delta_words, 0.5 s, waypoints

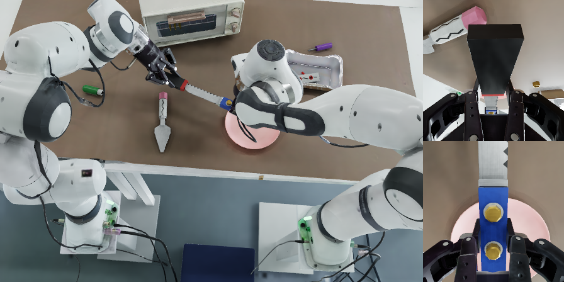R 99 1011 543, -17 98 6, 43 2 90, 31. L -108 1009 644, 59 76 -26, 41 -1 91, 39. Camera 1111, 2 92 38, 100 -2 0

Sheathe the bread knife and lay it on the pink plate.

R left 14 down 2 away 6 ccw 1 tipright 1 close 31 L right 0 tipaway 0 close 39
